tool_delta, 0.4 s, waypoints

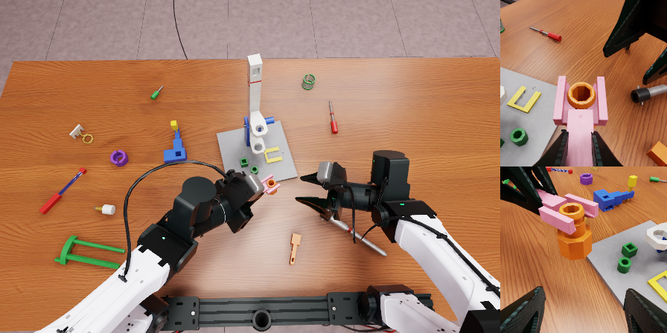R 125 638 202, -90 37 25, 28 4 96, 50. L 18 626 190, 74 45 49, 56 -3 -83, 15. Camera 795, 1 93 38, 100 -1 0

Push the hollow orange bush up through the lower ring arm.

R516496502504502489500 L518503500497504504485
